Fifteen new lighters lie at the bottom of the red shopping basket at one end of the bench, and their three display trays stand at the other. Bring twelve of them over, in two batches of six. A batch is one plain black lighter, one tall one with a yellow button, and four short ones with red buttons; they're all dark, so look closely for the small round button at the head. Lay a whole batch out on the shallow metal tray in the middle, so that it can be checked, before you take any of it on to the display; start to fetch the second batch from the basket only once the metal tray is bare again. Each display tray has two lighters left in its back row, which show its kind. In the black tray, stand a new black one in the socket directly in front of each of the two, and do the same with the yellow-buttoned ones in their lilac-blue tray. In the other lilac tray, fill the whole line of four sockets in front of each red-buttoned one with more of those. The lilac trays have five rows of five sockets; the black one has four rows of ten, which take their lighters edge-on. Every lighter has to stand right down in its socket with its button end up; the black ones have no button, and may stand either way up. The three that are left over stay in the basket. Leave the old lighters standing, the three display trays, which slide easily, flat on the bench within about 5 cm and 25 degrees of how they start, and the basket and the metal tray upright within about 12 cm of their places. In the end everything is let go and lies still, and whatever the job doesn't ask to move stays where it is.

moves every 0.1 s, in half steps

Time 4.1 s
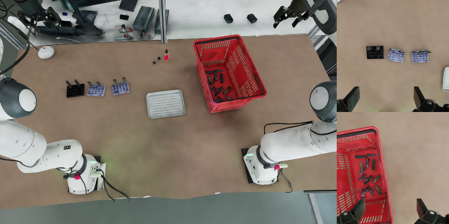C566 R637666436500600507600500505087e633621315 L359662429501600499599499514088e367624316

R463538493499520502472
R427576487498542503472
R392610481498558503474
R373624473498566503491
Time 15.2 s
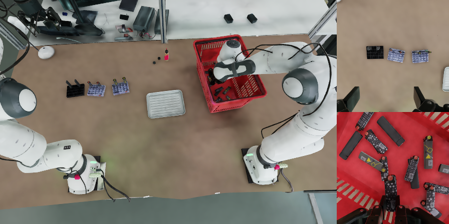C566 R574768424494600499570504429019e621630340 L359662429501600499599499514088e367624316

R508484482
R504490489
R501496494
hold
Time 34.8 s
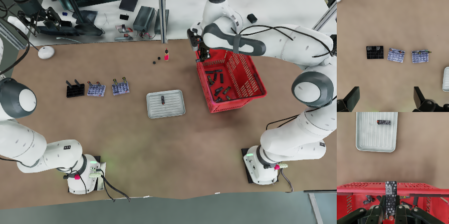C566 R543714427498600500484500599019e623629338 L359662429501600499599499514088e367624316

R385544434509588500490
R396568445512586500490
R404586454513586501490
R414606466513586501490
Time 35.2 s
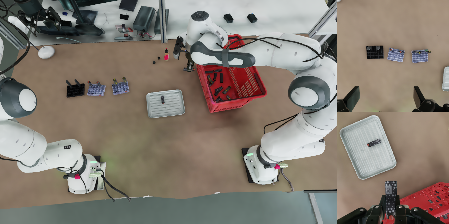C566 R527722415498600504527497596019e617629336 L359662429501600499599499514088e367624316

R417622472512584502490
R422636480513584505490
R426646484512584507490
R431652485511584509490
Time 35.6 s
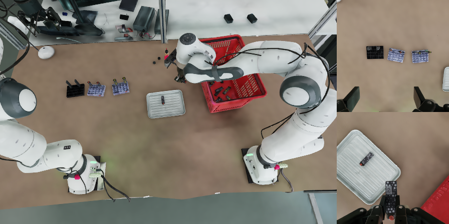C566 R517740410500599510565493575019e611633340 L359662429501600499599499514088e367624316

R431654485511582509490
R434650484512582511490
R434646484512582511490
R440638485513580514490
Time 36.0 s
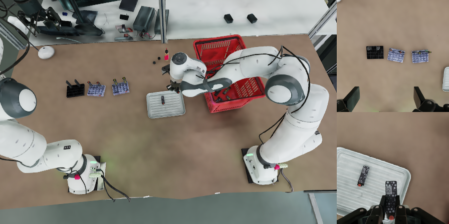C566 R511758406500599514589493546019e604639345 L359662429501600499599499514088e367624316

R445630488513578514490e420562520
R456620494510552510490e431560521
R466614499509530505490
R472600505505512503490
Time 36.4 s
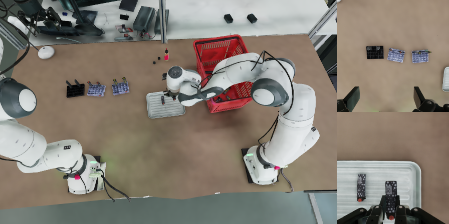C566 R506777403501598518599496515019e594646347 L359662429501600499599499514088e367624316

R475592509503506502490
R475576511
R476564510
R476546507
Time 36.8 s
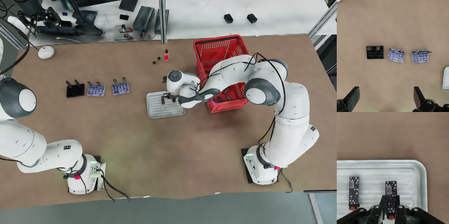C566 R506785404501599517599497514019e592650350 L359662429501600499599499514088e367624316

R475532504506502501490
R476524503506502501490
R477520501506500501490
R478522502
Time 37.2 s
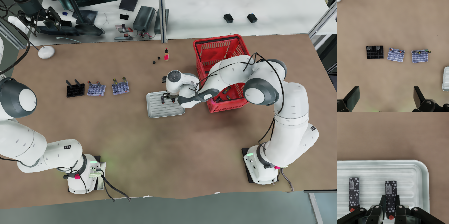C566 R506786404501598518599497514019e591652351 L359662429501600499599499514088e367624316

R481522501
R481522501
R486518501
R492510502
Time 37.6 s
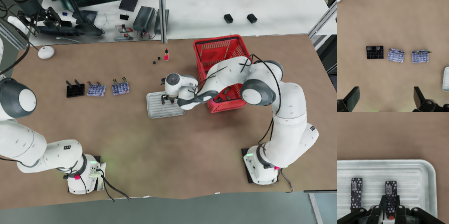C566 R503789404500598519599497514019e589654351 L359662429501600499599499514088e367624316

R498502503
R501496503
R502494501
R503494499
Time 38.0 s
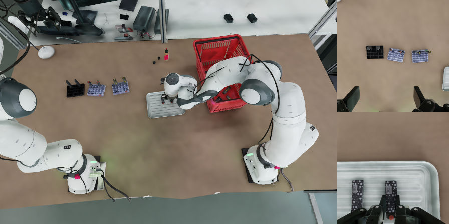C566 R503790405500598520599497514019e589655352 L359662429501600499599499514088e367624316

R504496497
R505496496
R505496496
R505496496
R505496496
R505496496
R505496496500500500514
R505494496500500500509
R505494496500500500509
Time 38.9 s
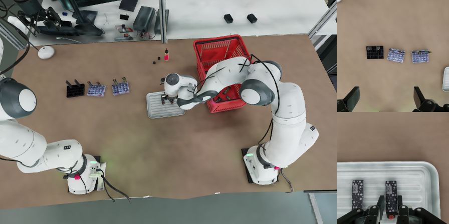C566 R503789405500598520599497514027e589654352 L359662429501600499599499514088e367624316

R505494496
R504480497
R504466497
R517420498496506503500
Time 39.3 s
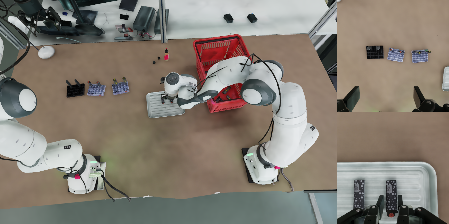C566 R503787405499598521599498514028e590652350 L359662429501600499599499514088e367624316

R534380496494512503500
R559352492488518505500
R577336488485522506500
R587336484485522506500
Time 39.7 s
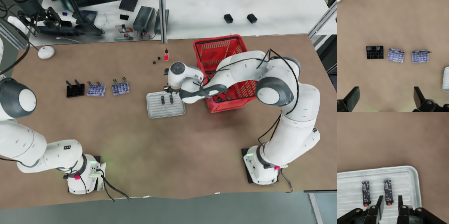C566 R508766406497598518600502503028e599641345 L359662429501600499599499514088e367624316

R589340480484520505500
R587346479483520506500
R582348479483520506500
R586352481484520509500
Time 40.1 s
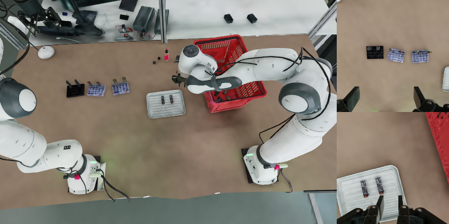C566 R520743406496599513599505489028e611629331 L359662429501600499599499514088e367624316

R589354480484520509500
R597362481484520509500
R605368480483518511500
R619390479483518511500
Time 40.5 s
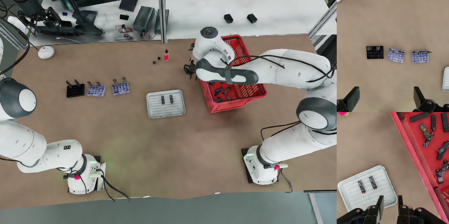C566 R536723405495600507597506475028e619623315 L359662429501600499599499514088e367624316

R631408481484518512500
R642448483484518512500
R648478481483518514500
R634530481483518514500
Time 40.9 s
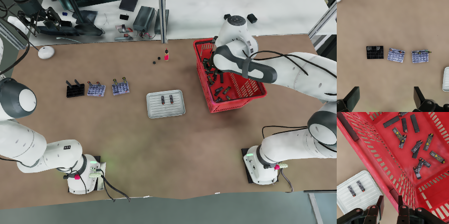C566 R560716404494600501592506461028e624620303 L359662429501600499599499514088e367624316

R621566480482518515500
R588604482484518516500
R562626491487518516500
R534642496487518516500
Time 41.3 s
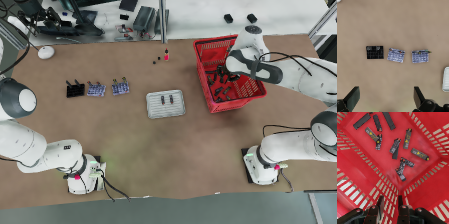C566 R578731401492600495586504449028e626620301 L359662429501600499599499514088e367624316

R515652502487518516500
R501658510485518515500
R495660518483520514500
R491652520482522513500
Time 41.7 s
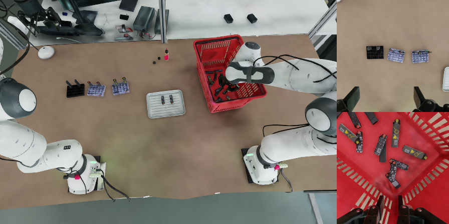C566 R583751398489599491581503441028e625621309 L359662429501600499599499514088e367624316

R489644524482526513500
R485628524482528513500
R484614525483528511500
R478594527488520509500
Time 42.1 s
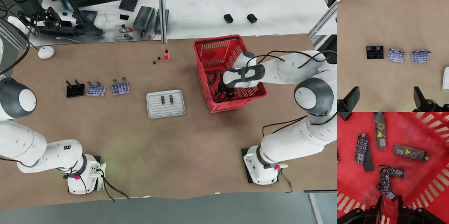C566 R586773397486598483572499431028e624625328 L359662429501600499599499514088e367624316

R475580529492512510500
R472562530497508510500
R472550530498506508500
R473532528500504509500
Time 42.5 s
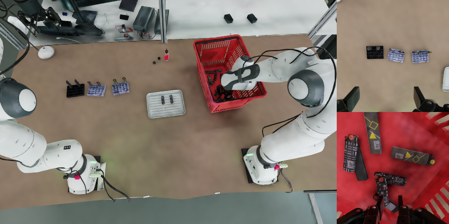C566 R586782397485597482570497429028e624628336 L359662429501600499599499514088e367624316

R473520528500502509500
R474512527500502509500
R474508527500502509500
R475508525500502509500
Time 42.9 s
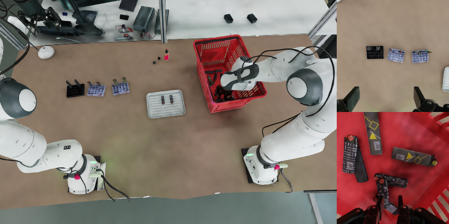C566 R586783398485597482569498428028e623629338 L359662429501600499599499514088e367624316

R475508525500502509500
R478510522499500506500
R483510514
R489508508
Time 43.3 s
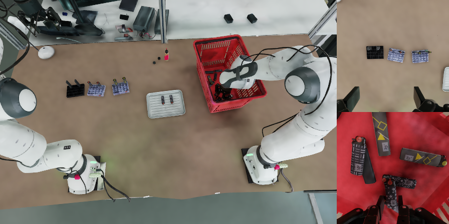C566 R584783401482597482568499427028e623630340 L359662429501600499599499514088e367624316

R493504501
R497498496
R500494496
R500492496
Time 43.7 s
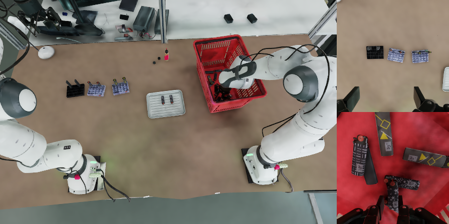C566 R583785401481596482569500428028e623631342 L359662429501600499599499514088e367624316

R502492497
R502492497
R504492497
R504492497
R504492497
R504492497
R505494496
R505496496
R504498493
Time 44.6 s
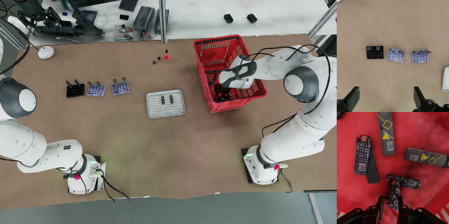C566 R582784402481597482569500428028e623631341 L359662429501600499599499514088e367624316

R505500491
R504500493
R503500495
hold
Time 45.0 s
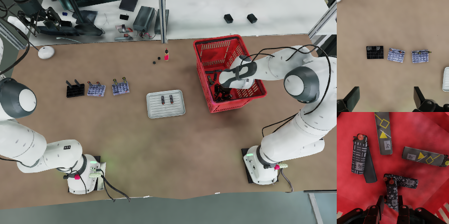C566 R583784401482597482569500428028e623631341 L359662429501600499599499514088e367624316

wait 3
R503500502500498500500
R505502503500494500500
R505504503
R505504503
R505508503
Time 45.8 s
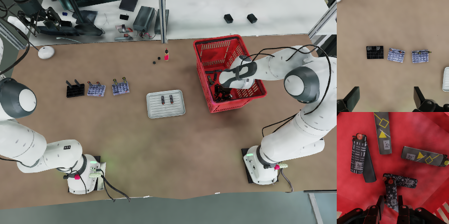C566 R583784400482597481570499428028e623631341 L359662429501600499599499514088e367624316

R504510505
R504514505
R504516505
R504520505
R504522505
R504524505
R503526506
R502526508
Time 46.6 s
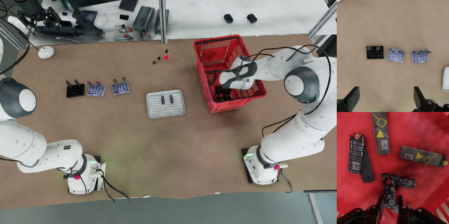C566 R583784400482596481570499428028e623631341 L359662429501600499599499514088e367624316

R501528510
R500528512
R500528512
R500528512
R500528512
R500528512
R500526512
